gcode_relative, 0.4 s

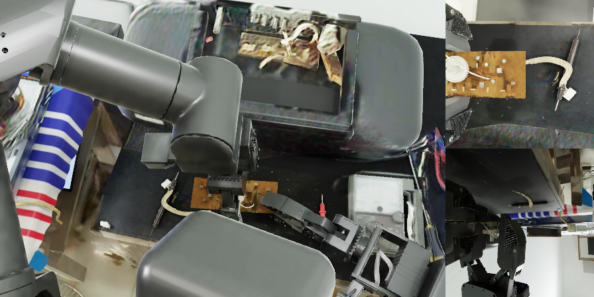R 293 -31 79, 34 93 -15, 5 14 99, 3. L 301 23 63, -5 -15 -99, 100 5 -6, 57. Camera 42 8 1016, 34 6 -94, 17 -99 0

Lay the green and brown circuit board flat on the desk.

T1 G91 G1 X-0.6 Y-3.2 Z-0.1 A-0.3 B0.0 C0.0 S20.8
T2 G91 G1 X0.1 Y0.8 Z-0.1 A0.2 B0.0 C-0.1 S41.2
